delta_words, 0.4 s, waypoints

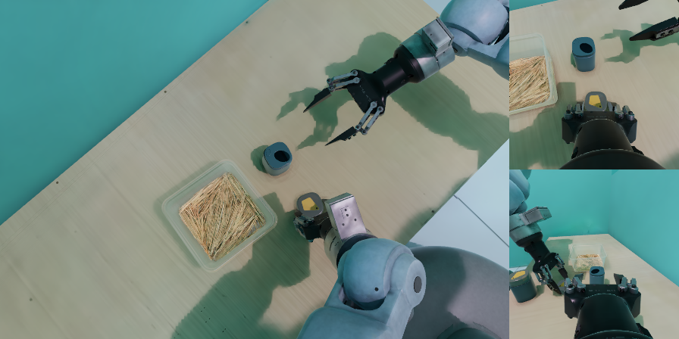R 117 636 202, -80 38 -48, -51 0 86, 73. L 116 742 64, -15 92 38, 93 0 36, 58. Camera 756, 0 98 19, 100 0 0

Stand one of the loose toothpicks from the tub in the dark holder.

R right 0 open 1 L right 4 up 76 near 13 tipaway 0 open 17
